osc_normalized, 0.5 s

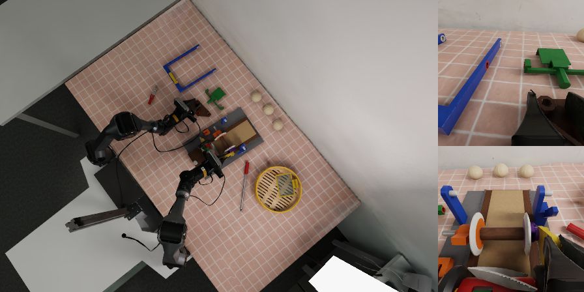R 448 -88 97, 86 -8 -50, -9 -100 0, 8. L 516 221 24, 96 5 -28, 6 -100 1, 36. Camera 341 -178 1400, 9 11 -99, 78 -63 0

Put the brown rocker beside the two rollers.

[0.000, 0.000, 0.000, 0.000, 0.000, 0.000, 1.00, 0.017, 0.005, -0.009, 0.000, 0.000, 0.000, 0.28]
